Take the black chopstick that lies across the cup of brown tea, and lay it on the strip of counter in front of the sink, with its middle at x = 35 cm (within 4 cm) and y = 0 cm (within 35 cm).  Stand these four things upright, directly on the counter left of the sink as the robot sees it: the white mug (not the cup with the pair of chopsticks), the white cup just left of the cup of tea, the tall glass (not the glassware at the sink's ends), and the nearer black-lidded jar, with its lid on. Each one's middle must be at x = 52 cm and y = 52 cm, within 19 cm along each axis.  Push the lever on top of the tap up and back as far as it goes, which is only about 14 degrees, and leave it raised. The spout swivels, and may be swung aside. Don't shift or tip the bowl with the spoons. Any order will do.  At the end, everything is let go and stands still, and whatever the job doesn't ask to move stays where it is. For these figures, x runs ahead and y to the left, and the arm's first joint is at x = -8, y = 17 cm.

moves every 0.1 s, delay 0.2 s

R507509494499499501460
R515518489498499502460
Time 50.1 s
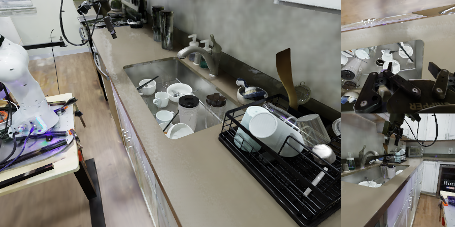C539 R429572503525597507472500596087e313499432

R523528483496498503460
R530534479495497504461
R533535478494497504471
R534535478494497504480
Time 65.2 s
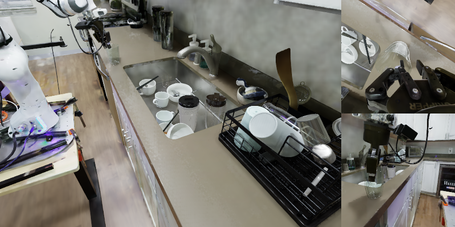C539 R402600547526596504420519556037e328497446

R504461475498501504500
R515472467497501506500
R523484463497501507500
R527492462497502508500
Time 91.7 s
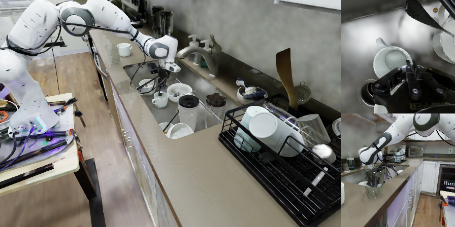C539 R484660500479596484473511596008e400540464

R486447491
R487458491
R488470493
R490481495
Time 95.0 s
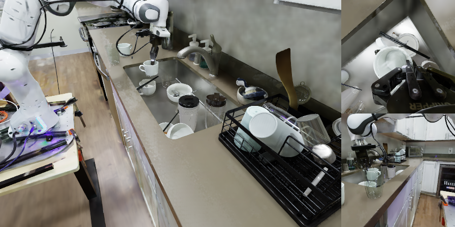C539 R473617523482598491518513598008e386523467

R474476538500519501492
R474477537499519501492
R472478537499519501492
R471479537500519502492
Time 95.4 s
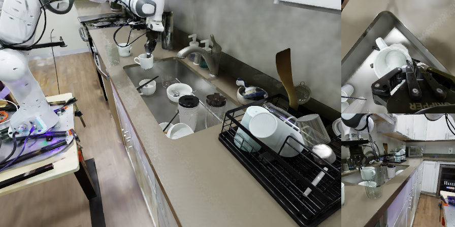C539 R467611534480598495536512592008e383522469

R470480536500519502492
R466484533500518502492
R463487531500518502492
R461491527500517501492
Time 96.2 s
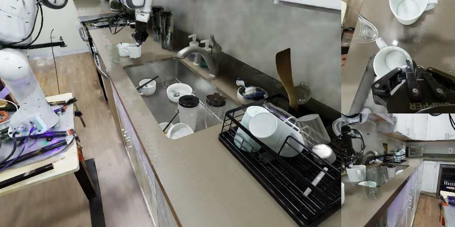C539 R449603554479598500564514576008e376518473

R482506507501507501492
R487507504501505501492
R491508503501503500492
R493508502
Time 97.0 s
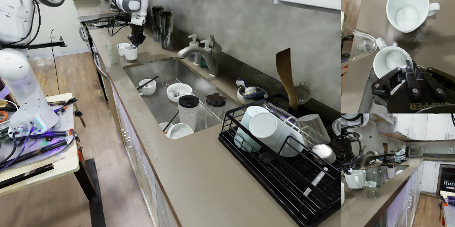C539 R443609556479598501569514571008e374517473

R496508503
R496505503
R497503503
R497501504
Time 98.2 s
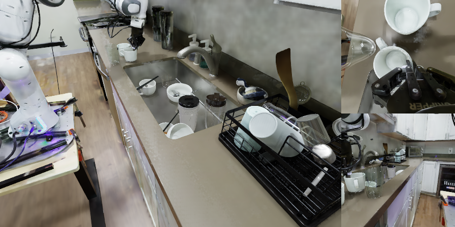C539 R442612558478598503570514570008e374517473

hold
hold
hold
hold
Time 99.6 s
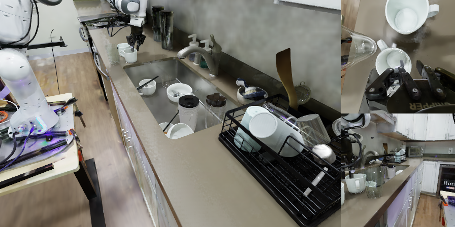C539 R443609557479598503570513570037e373516472

R518472479499490503493
R522487468500484504500
R525503460500480505500
R526512456499478505500
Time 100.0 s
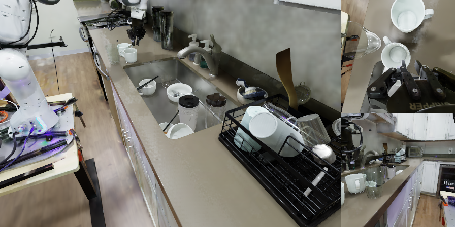C539 R445599554478598503567513573030e373515471

R526516457498477505500
R526518458498476504500
R527519459496476503500
R529520459495476503500
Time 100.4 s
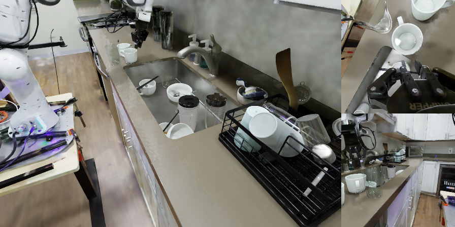C539 R451600541473596499551515585030e376515468

R530520459494476503500
R531521460494477503500
R532521460493477503500
R533522459493478502500
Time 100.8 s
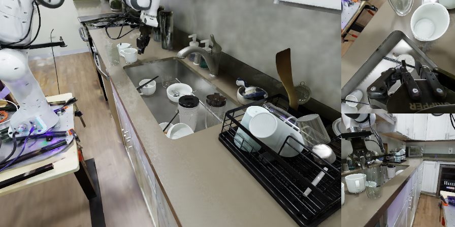C539 R457605529472595491531518593030e379517467

R533522460492478502500
R533522460492478502500
R533522460492478502500
R534522460492478502500
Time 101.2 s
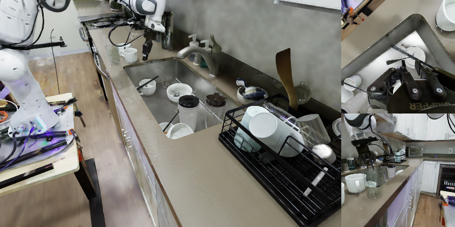C539 R464610517473594480511524596030e383521467

R534522459491478502500
R534522460491478502500
R535523461491478501500
R536524462491478500500
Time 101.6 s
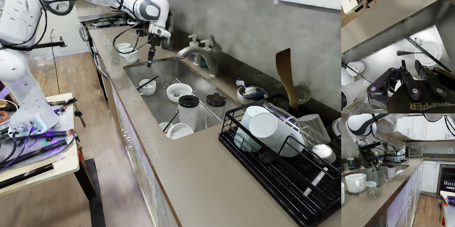C539 R470616505476592468491530595030e386524467

R537525462492478500500
R536525461492478500500
R534526460491478501500
R533526459491478501500
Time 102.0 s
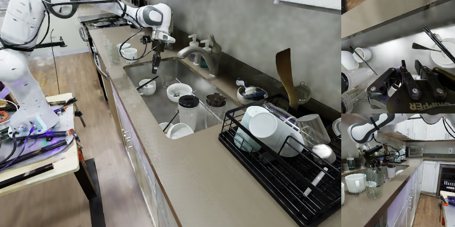C539 R478621494483589457473537589030e389526467

R532526460491478501500
R531526460492478501500
R531525460492478501500
R531525460492478501500
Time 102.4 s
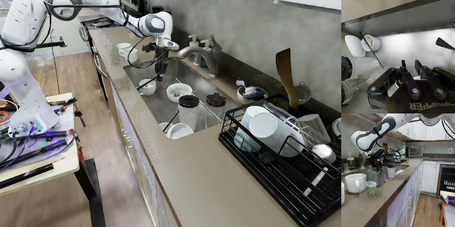C539 R486627483491585448457543579030e391528466

R530525460491477501500
R530525461491477501500
R529526462492477501500
R527525464493478501500
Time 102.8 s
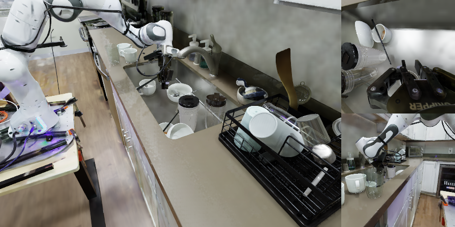C539 R494633471502581441442549566030e393529465

R521520473494483502500
R518517477495485502500
R517515482496486502500
R517515484496486501500
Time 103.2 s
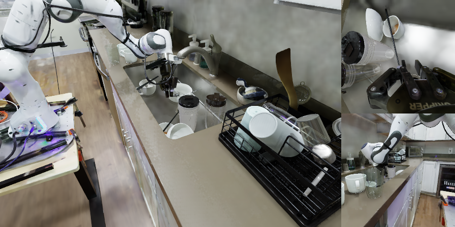C539 R500639461511578438432552552030e394530463

R515515485496487501500
R513514488497489501500
R511513490497491501500
R511512491497491501500
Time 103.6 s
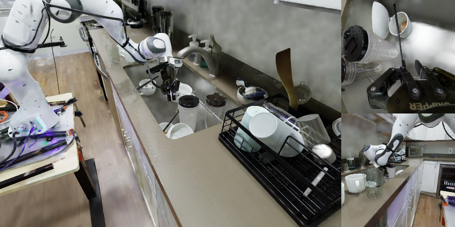C539 R503641456516576437427553545030e395530461

R511512492498491501500
R511512492498491501500
R510512491498492501500
R510511493498492501500
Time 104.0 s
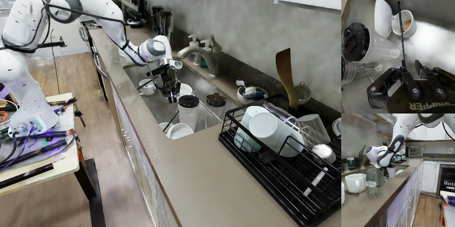C539 R504643453519575437425553540030e395530461

R508510496498493501500
R507509498498494501500
R507508499498495501500
R507508500498495501500
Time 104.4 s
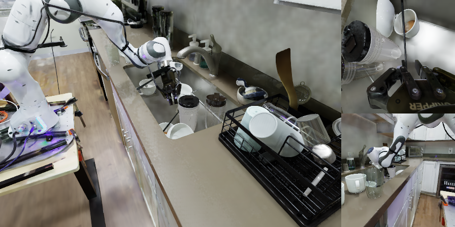C539 R505644451521575437424553538030e395530460

R507508500498495501500
R506507500499496501500
R505505500
R504502501
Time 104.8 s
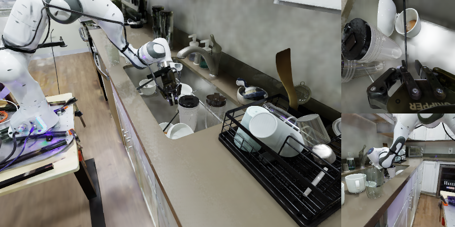C539 R505645451522574437423553535030e396531460

R503500502
R503499502
R502499502
hold
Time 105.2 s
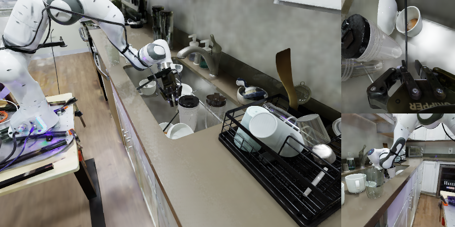C539 R506646451523574437422552534030e396531460

hold
hold
hold
hold
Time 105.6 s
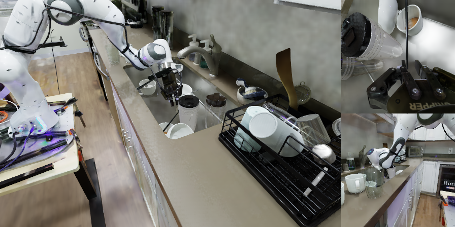C539 R507646451523575438422552534030e397532460

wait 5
R501507493
R504515487
R506520483
R508522482
R510519486
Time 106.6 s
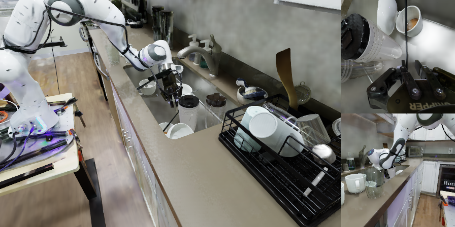C539 R506647449522574437422552534030e397532459

R510516489
R509511493
R508507495501499497500
R507504498501499497500
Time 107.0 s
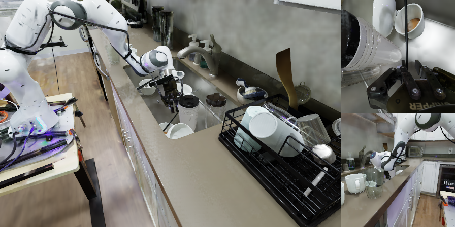C539 R507653444521575437421551535030e400535458

R506502499501499497500
R506501499
R505501499
R505502499500499498470
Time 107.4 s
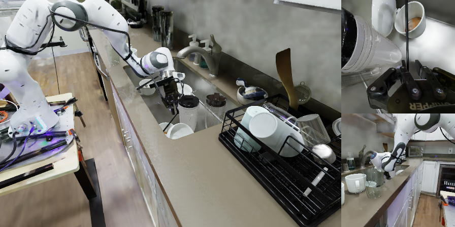C539 R508654444521575437421551534030e400536458

R503502499500499498470
R502502500500500498472
R501501500500500499482
R499500501500500500491
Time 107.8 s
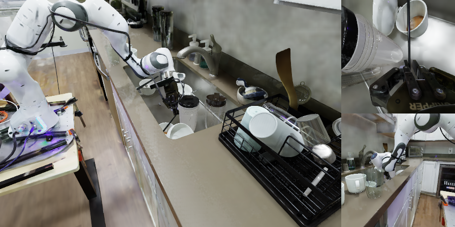C539 R509655443523575437422552534013e401537457

R499500501500500500495
R499497503500500500495
R499495505500500500495
R498487512
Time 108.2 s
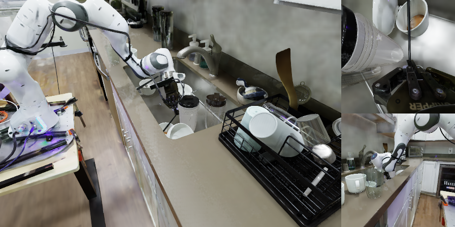C539 R509655443523575437422553534005e401537458

R497479517
R496468525
R493460531
R490457534
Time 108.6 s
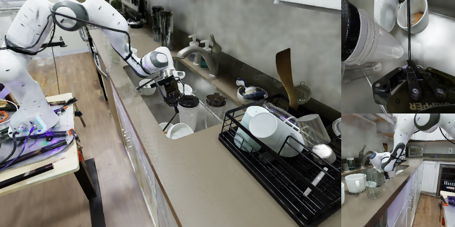C539 R511653447525574438422554533005e400536459

R487457535501502503495
R487470523501502504495
R488482511501502505495
R489492502501502505495
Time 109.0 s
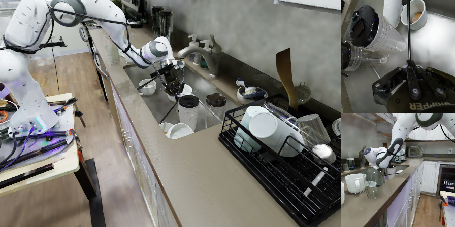C539 R511642457527573437424556532005e397533462

R490497498501502505495
R491497498501501505495
R491497499502501505495
R492497500502501504495
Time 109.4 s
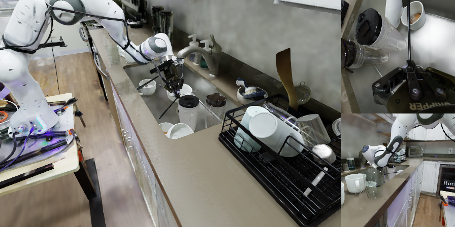C539 R510639459527572436424556532005e396532463

R495496500501501503495
R497497500
R498499501
hold
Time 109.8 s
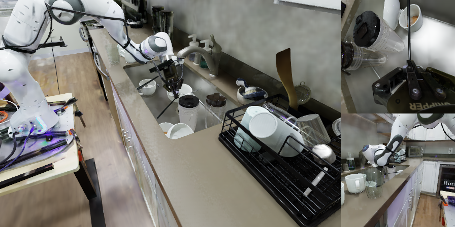C539 R509639459523574437422553534005e396531462

hold
hold
hold
hold
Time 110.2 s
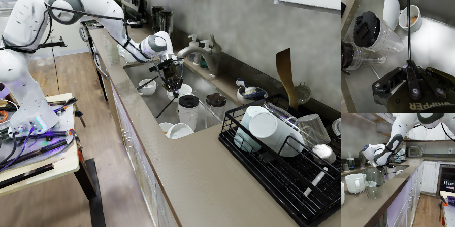C539 R508638459523574437422553534005e395531462

R493491496499493501495
R486481492499486502495
R477472487499480504495
R469466481499476505495
R461467476500476508495
R456471474501477509495
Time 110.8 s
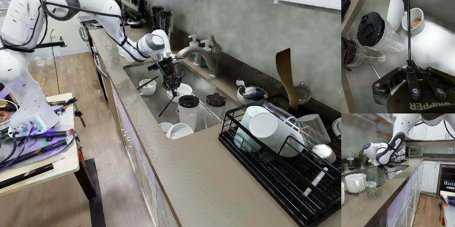C539 R506634458527575439417550524005e392526460

R453476473501479511495
R452479473502480512495
R453482474502480513495
R453483474503481513495
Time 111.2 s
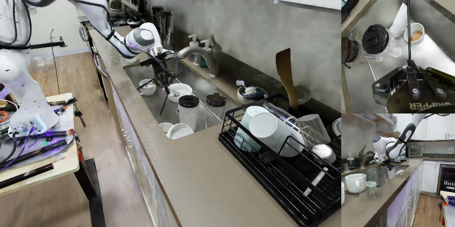C539 R496626450530578445409540507005e381513452

R452485476503483513495
R452485477504483513495
R452486478504483513495
R452486479504483513495
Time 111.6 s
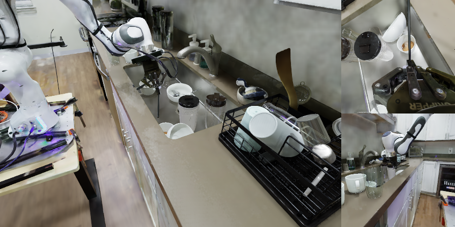C539 R484621441527583451404526491005e370505445

R452487479503484513495
R453488481503484512495
R464491487503488508495
R467494488503490507495
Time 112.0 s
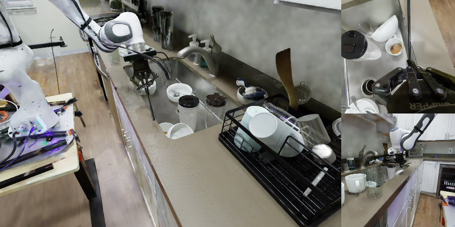C539 R472617434521587456403511476005e359500441

R470497488503491506495
R472499488502491506495
R478499491502494504495
R484504494502495502495
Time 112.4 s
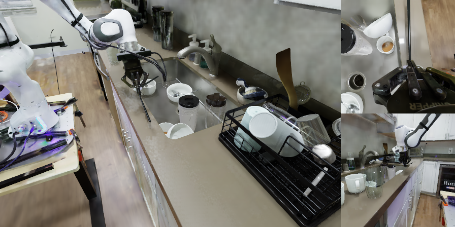C539 R463615430517590459406503466005e350498439

R488508497502497501495
R491511498502497501495
R495511499502498500495
R498511499502499499495
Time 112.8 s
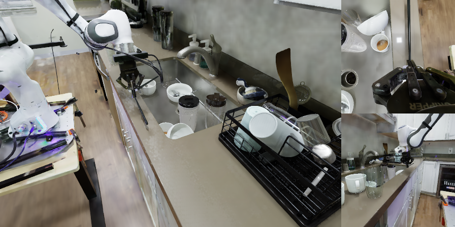C539 R458616428515590460407499462005e347497438

R501512499502499498495
R502513499502499498495
R503512499502499498495
R504510499
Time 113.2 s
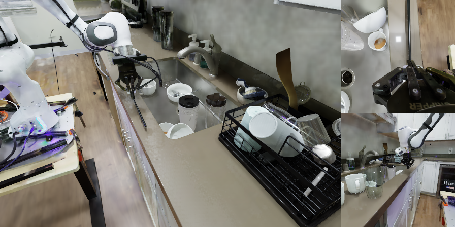C539 R456619428514591461408498462005e347497438

R505507499
R505506499
R505505499
R505504499
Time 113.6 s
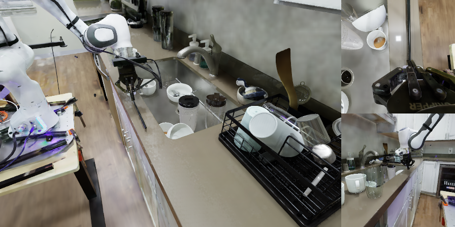C539 R456620428514591461408498461005e348498438

R503504498
R502503499
hold
hold
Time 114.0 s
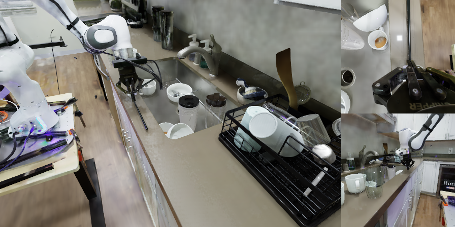C539 R457621428515591462408499461005e349498438

hold
hold
hold
hold
